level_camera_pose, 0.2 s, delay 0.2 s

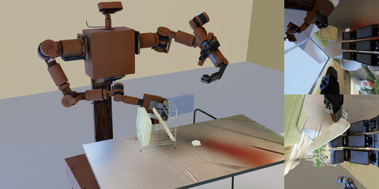R 115 830 1804, 10 16 -98, -83 55 1, 0, tips -140 -61 121, -118 -78 112, -71 -82 96, -51 -106 83. L 332 472 1709, -90 31 -31, 26 95 20, 53, tips -135 58 130, -147 119 129, -122 145 128, -96 168 116. Camera 939, 0 34 94, 100 0 0
R529707701510516402417555501000t500500500i500500500m500500500r500500500 L583618677410531469526595520053t500500500i500500500m500500500r500500500

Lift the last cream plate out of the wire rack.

R525702701519521404411544492000r500500499 L582618677410531468525595519052t499499500
